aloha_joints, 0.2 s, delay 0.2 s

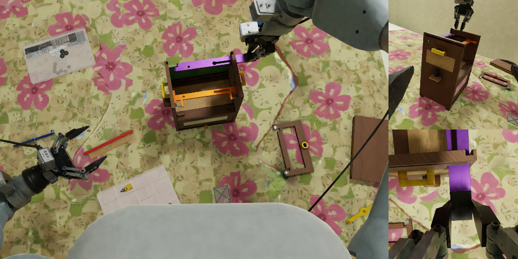R joints 29 63 -102 60 46 -5 -52, 564 -163 245, -4 26 -97, 99 14 0, 24. L joints 94 -43 -28 -80 -55 -30 65, 312 249 292, 55 -84 -3, -82 -54 19, 100. Camera 97 6 1200, 26 0 -97, -2 -100 0
[1.638, -0.751, -0.480, -1.403, -0.963, -0.523, 1.137, 0.99, 0.498, 1.106, -1.779, 1.052, 0.809, -0.088, -0.908, 0.23]

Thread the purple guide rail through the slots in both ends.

[1.638, -0.751, -0.480, -1.403, -0.963, -0.523, 1.137, 1.00, 0.501, 1.116, -1.779, 1.060, 0.808, -0.112, -0.905, 0.00]
